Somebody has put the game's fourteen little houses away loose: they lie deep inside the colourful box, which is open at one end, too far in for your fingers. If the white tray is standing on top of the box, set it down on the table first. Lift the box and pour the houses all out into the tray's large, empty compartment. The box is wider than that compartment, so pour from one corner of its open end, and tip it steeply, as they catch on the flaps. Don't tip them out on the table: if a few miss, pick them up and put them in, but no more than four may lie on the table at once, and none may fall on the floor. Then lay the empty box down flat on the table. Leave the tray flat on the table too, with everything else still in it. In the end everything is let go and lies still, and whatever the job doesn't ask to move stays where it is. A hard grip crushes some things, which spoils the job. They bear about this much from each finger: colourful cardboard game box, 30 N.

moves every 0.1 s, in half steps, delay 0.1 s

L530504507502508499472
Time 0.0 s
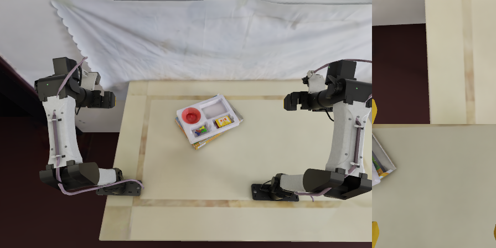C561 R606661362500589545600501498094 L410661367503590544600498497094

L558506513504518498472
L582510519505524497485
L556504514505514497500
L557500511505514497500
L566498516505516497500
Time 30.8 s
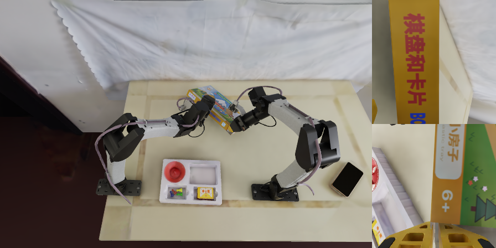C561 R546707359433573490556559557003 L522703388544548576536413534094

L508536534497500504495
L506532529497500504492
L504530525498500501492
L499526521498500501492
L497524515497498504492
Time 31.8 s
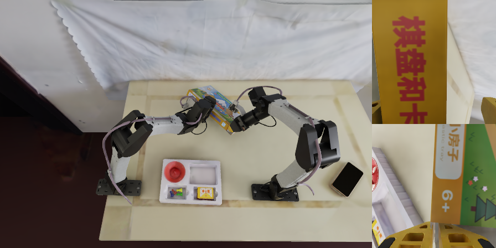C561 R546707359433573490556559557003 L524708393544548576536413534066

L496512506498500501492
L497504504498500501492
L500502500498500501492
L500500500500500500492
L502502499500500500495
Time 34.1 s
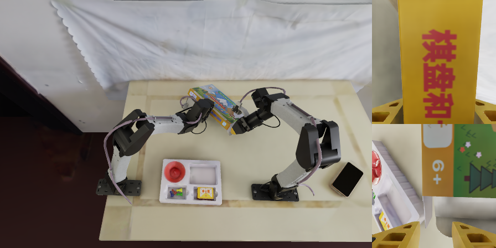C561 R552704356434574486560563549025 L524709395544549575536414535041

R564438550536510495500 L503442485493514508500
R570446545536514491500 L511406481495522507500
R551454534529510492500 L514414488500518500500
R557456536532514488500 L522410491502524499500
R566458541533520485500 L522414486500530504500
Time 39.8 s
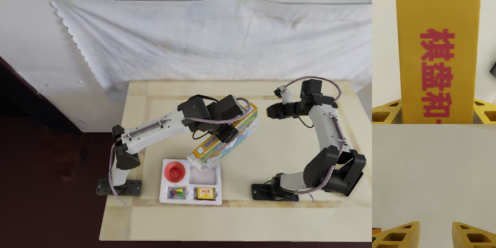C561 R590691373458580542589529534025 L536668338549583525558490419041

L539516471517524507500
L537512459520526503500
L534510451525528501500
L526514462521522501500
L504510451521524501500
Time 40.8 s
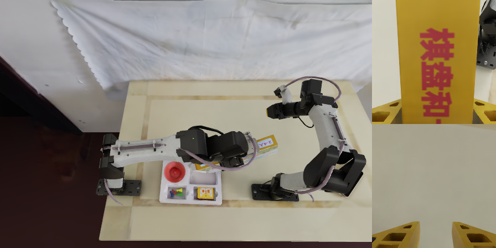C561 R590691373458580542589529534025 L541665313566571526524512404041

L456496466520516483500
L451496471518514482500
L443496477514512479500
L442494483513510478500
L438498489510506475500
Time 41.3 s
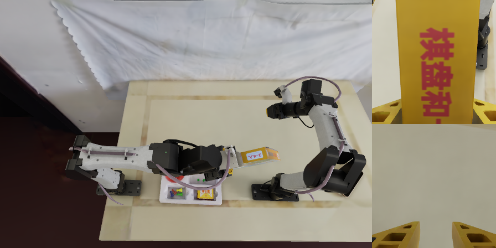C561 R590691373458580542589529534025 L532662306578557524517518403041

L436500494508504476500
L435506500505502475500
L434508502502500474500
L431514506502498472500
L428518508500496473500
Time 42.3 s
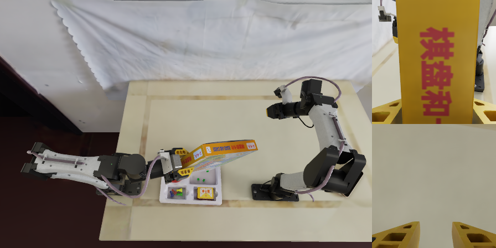C561 R590691373458580542589529534025 L501659305596513526525511404041

L451538505494490480500
L470528507496492488500
L479528506495492491500
L483528502498492492500
L484536499497494495500
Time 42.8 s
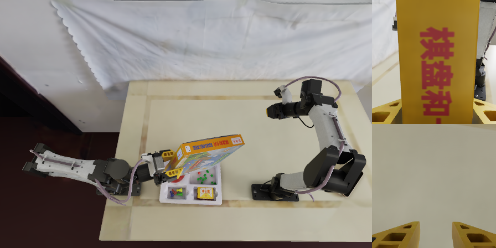C561 R590691373458580542589529534025 L491662305595498530530505405041

L485530501499492494500
L487526502500492496500
L489526501501494497500
L492526502502494499500
L492526502502494499500
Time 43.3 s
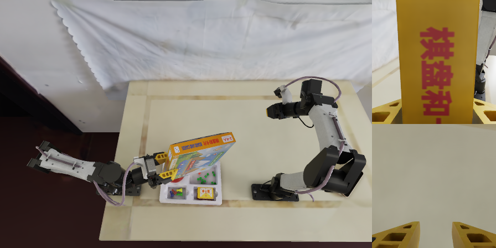C561 R590691373458580542589529534025 L487663305594490532533501405041

L494524501
L498522501
L504518500
L508520498
L507520496
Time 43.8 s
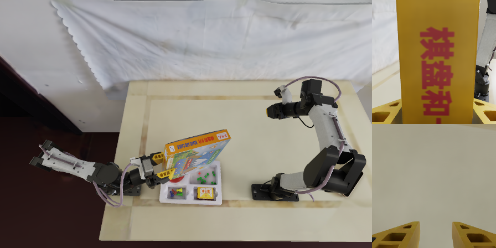C561 R590691373458580542589529534025 L485664306593488535536499407041

L509520495
L509516495
L507510496
L504506498
hold
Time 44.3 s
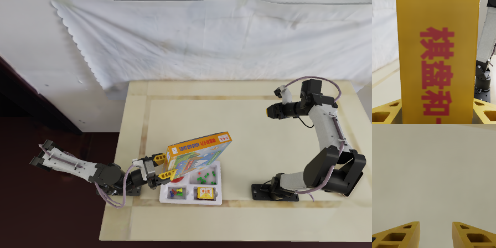C561 R590691373458580542589529534025 L486666305593490535536501407041

hold
hold
hold
hold
L518500477511502508500
L536500457523502518500
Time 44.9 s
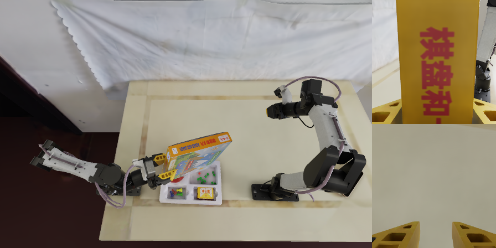C561 R590691373458580542589529534025 L486666304593490534535502406041

L548502444534500527500
L548484449537494524500
L546464454534492518500
L545468457534490518500
L543472458533490517500
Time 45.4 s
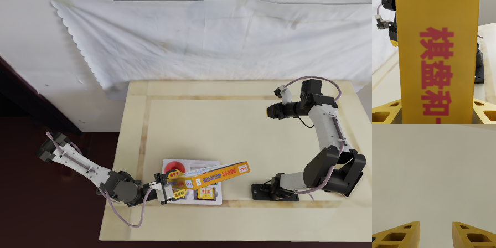C561 R590691373458580542589529534025 L498672290596505529525533409041

L543480460533490517500
L539484462531490518500
L538484465529492517500
L538488465528492515500
L538492465527492513500
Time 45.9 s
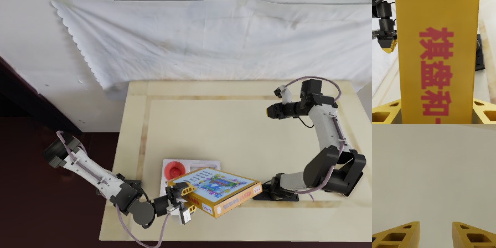C561 R590691373458580542589529534025 L506676280594513531519555419041

L535500464528492515500
L535502467528492515500
L534504469527492513500
L534504469525492514500
L522494482517492507500
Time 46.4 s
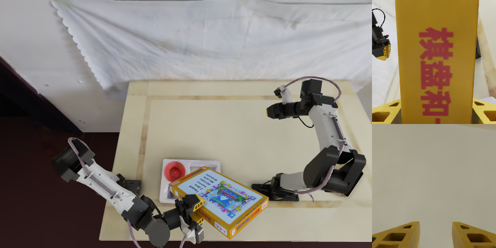C561 R590691373458580542589529534025 L514684271591522534507574433041

L520492483515494503500
L520492486515492503500
L522496482516494505500
L516488487510494502500
L513484491509494500500
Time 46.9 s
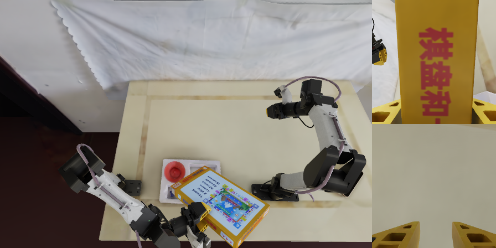C561 R590691373458580542589529534025 L517688268590525536501581441041

L513482491506492499500
L513486491509492500500
L512488492508492498500
L512486494508492498500
L512486494506494499500
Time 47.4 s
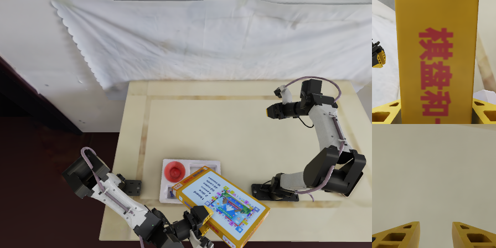C561 R590691373458580542589529534025 L519691266589527537498584446041

L512484494506494499500
L509480495504494495500
L507476496502494495500
L506474499502492495500
L506474499501492493500
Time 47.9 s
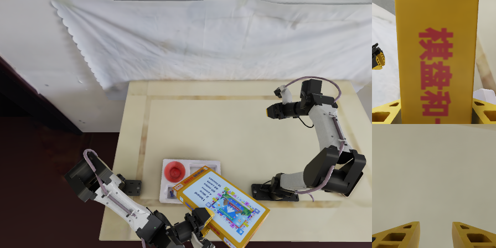C561 R590691373458580542589529534025 L520692265588528538495585448041

L506474499499492494500
L504474500499494494500
L504478500499494494500
L501486502497496495500
L501492502
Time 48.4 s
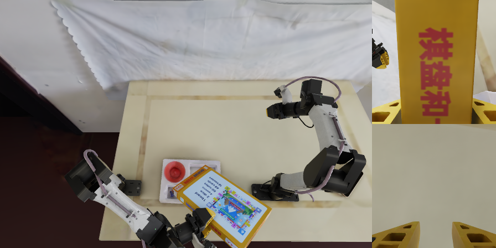C561 R590691373458580542589529534025 L520690265588526540498586449041

hold
hold
hold
hold
hold
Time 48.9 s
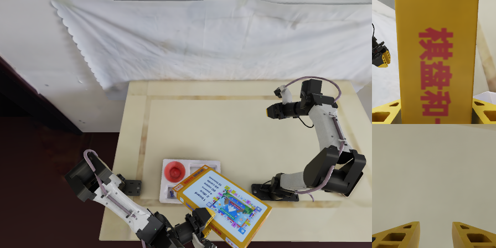C561 R590691373458580542589529534025 L520689265588526541499586448041

L503464519487496496500
L506432538471492492500
L505406554457490486500
L507388566446486478500
L502400571443486477500
L500420570445490481500
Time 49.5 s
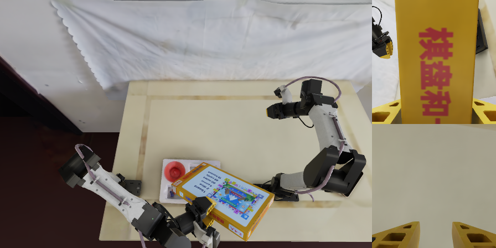C561 R590691373458580542589529534025 L521677273586529542506576435041

L498436571446490483500
L496442572446492483500
L493446571446492483500
L490450573446494483500
L492464547460498487500
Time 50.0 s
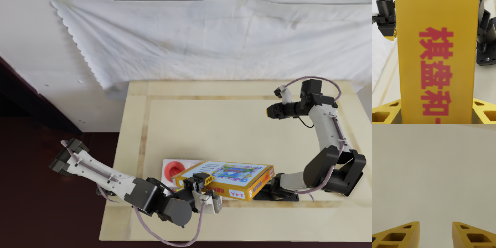C561 R590691373458580542589529534025 L520665290584534542521551417041

L491472540462500488500
L490478539466502490500
L490478546466500490500
L492476529475502490500
L492478520478502491500
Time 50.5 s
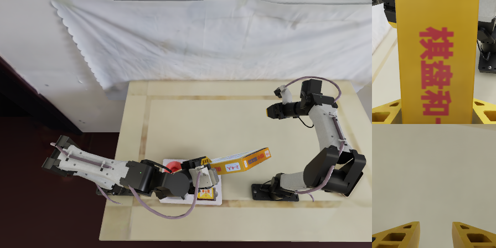C561 R590691373458580542589529534025 L519661301584537539530530409041

L492484520480502492500
L490484525481502494500
L489482523483502493500
L490482516486502494500
L491482513487502493500
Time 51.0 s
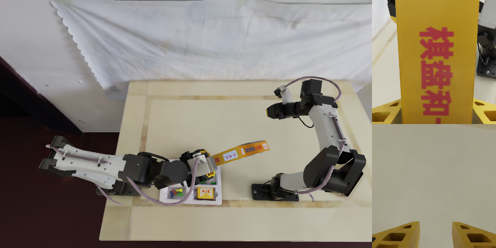C561 R590691373458580542589529534025 L518660305584539537532521407041

L490482516488502495500
L489482519488502495500
L491482513490502494500
L492484506493504495500
L494486501494504496500
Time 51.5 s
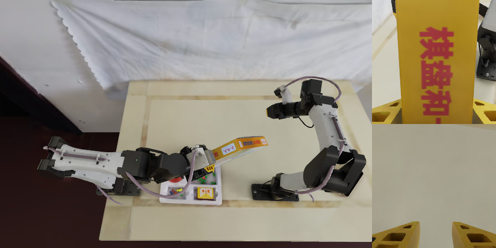C561 R590691373458580542589529534025 L517659308584540537533515407041

L494486501495504496500
L492486502495504496500
L493486504
L495488503
L497494499
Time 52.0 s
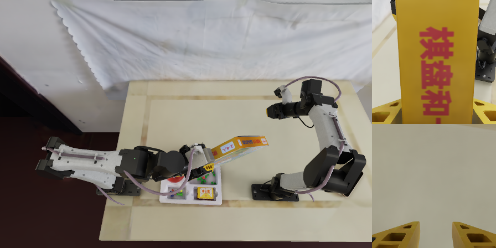C561 R590691373458580542589529534025 L517658309585539534532512406041

hold
hold
hold
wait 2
L498470501
L498440501
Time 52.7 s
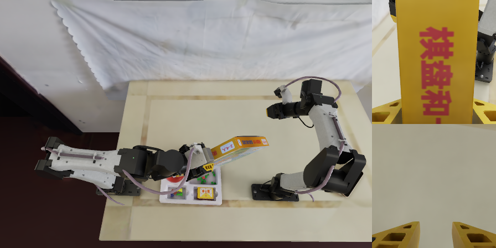C561 R590691373458580542589529534025 L516657308585540533531512406041

L503432501
L514464531493494504500
L519510560484492517500
L525532566479492520500
L526532561472494516500
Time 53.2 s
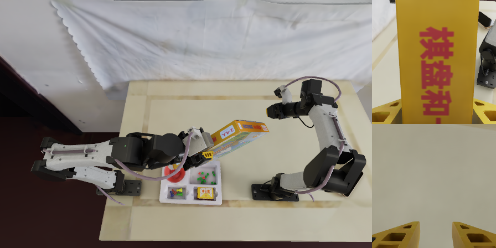C561 R590691373458580542589529534025 L515646316582543537536509407041

L524524560469496514500
L524522555470496511500
L523524558468496507500
L519528560463496507500
L517530556466496508500
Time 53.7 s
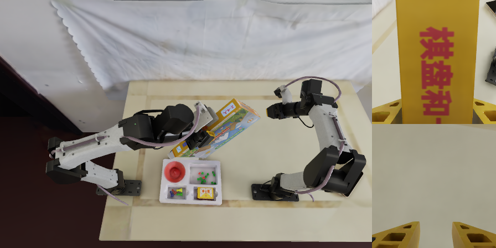C561 R590691373458580542589529534025 L517648332575556535544496410041

L516530557464496505500
L515532560463494503500
L513530556467494501500
R479492481501490497540 L511534557466494499500
R460482462503480496540 L507538562463494499500
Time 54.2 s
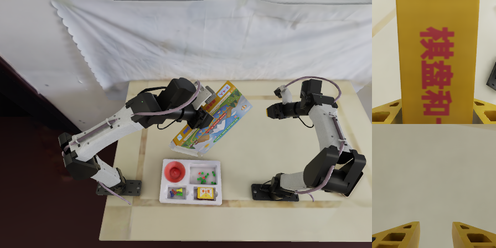C561 R590691373458580542589529534035 L516651347571563530552480417041

R455480456504478494540 L507538557466494499500
R448478450505472493530 L505542558465492498500
R443482446503472492519 L503544559462492497500
R449488449501474493505 L501542555464492496500
R450486447503474492500 L499548559465490493500
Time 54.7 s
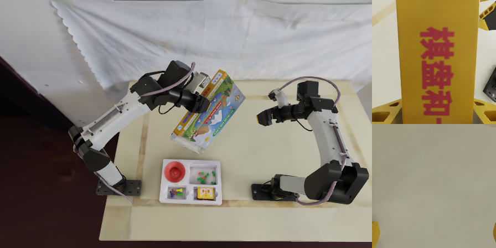C561 R580685365454580539584525548093 L513654362570567524559464428041

R449488445502474490500 L498550557463490490500
R454490449500476491500 L498548553466492490500
R457488450502476490500 L497554555466490490500
R457488450501476488500 L497558555467490488500
R458484454503476489500 L496558554469490487500
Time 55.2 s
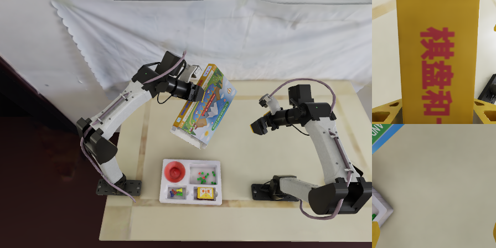C561 R569681354450580532574522563093 L509660375572566520564449442041

R460480457505478488500 L491572552466488486500
R462476461505480488500 L489592548462490488500
R463472463506480490500 L487608545459490490500
R466468468507484492500 L485618541459490490500
R467468470507486492500 L485618537461490489500
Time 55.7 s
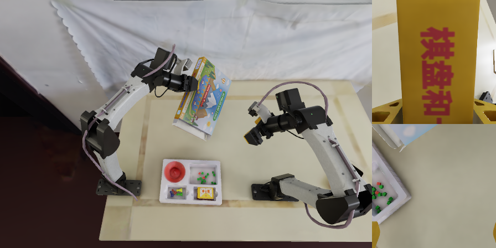C561 R559678343448582522561518577093 L505668391578559521562434458041

R467468470507486492500 L483618533461490489500
R469468471507488492500 L481620532462490488500
R473470473508490494500 L479624529462488488500
R474470475508492494500 L478626527462488488500
R485476488506496495500 L487602509467494492500
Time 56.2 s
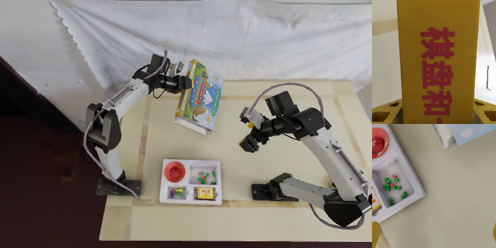C561 R552675336448583518551514585093 L500681401581554523559425471041

R486478489506498495500 L486602507467494492500
R484478486506496495500 L483604511469494489500
R479476481506494495500 L478612518469492487500
R486476489504496495500 L479610506467492492500
R490480494504498495500 L484602499467494492500
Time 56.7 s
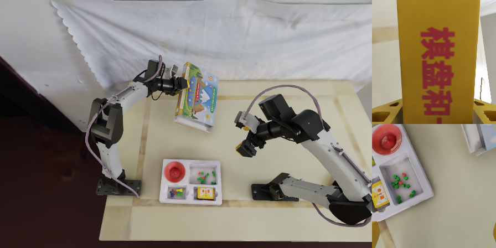C561 R547672331448584515544512589093 L496692408583549526554418482041

R489482497504500495500 L490588494473496491500
R489486497504500495500 L490582494475496490500
R491486500502500495500 L487586491474498493500
R494488501 L488584490475498495500
R493488504 L491578487476500497500
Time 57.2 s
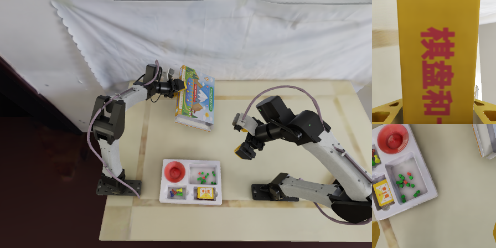C561 R545670329448584514541510590093 L493699412585545528549414490041

R495490503503502496500 L495572485479500498500
R495490503504500495500 L495570485480500497500
R495490503 L495572485480500497500
R493488504 L492574484479500498500
R496488505 L494572480479502499500
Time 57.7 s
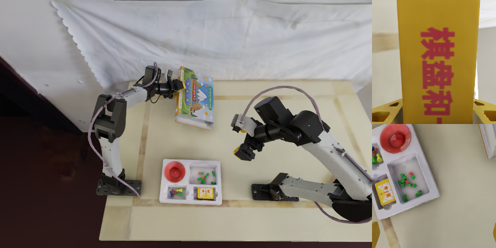C561 R544670327448584514540510591093 L492702414585543529547412493041

R496490506 L496564479480504501500
R499492507 L499560476482504500500
R499492507 L500556478484504499500
R499492507 L500556478485504501500
R499492507 L498556479485504501500
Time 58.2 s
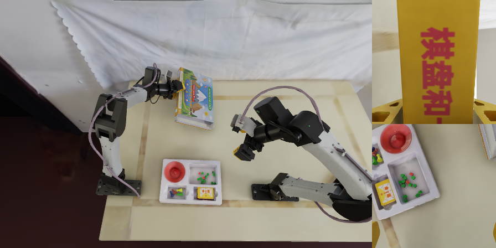C561 R544670327448585514540509591093 L491703414586543529546412495041

R499494507 L499550480485504501500
R500496504 L500530487491502500500
L499508494
hold
L500494500
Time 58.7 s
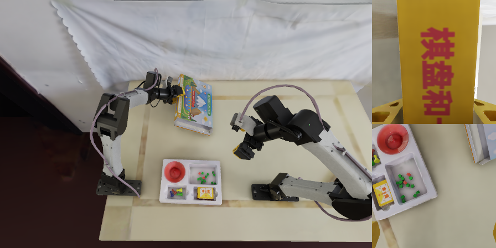C561 R544669328450585516541508591093 L491711411586546524547412501041

L501496502
L501496502
hold
hold
hold
L498512501501500511516
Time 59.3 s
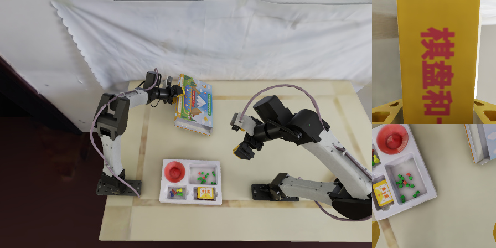C561 R544669328450585516541508591093 L491710411586545524547412500041

L496526500501500520516
L496534505504498529528
L499532516512500532519
L500530522516500535529
L506536520516502537520
